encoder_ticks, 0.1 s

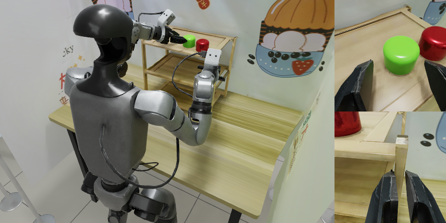R joints -38 -23 -16 -31 39 68 -17, 400 -179 261, 99 5 -16, 6 -100 0, 12. L joints -87 15 -3 13 -18 78 -15, 445 -8 331, 76 -57 -32, -60 -80 -1, 60. Camera -425 -390 709, 70 36 -62, 45 -89 0
1619,1785,1862,1700,2494,2820,1852,12,1054,2220,2016,2197,1847,2935,1872,60

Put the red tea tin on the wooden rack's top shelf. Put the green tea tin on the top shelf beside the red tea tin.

1618,1786,1863,1701,2494,2820,1851,28,1073,2265,2040,2109,1806,2969,1818,80
